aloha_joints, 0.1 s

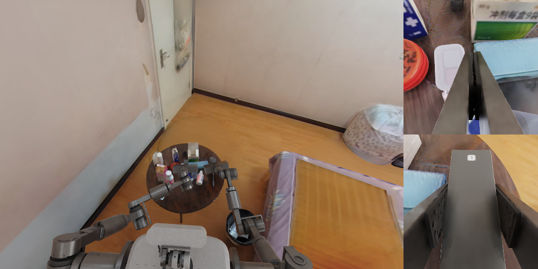R joints 143 -99 -98 -51 -1 57 -5, 769 -139 626, 74 13 -67, 26 -96 10, 37. L joints -128 -108 149 -60 16 73 -69, 724 55 637, 70 0 -72, 6 -100 6, 0. Camera -114 -56 1858, 69 1 -72, 5 -100 3
[-2.226, -1.891, 2.595, -1.043, 0.279, 1.271, -1.207, 0.00, 2.492, -1.721, -1.712, -0.899, -0.014, 0.988, -0.084, 0.39]

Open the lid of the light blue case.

[-2.222, -1.890, 2.599, -1.040, 0.288, 1.269, -1.210, 0.00, 2.493, -1.713, -1.731, -0.898, -0.006, 0.984, -0.070, 0.28]
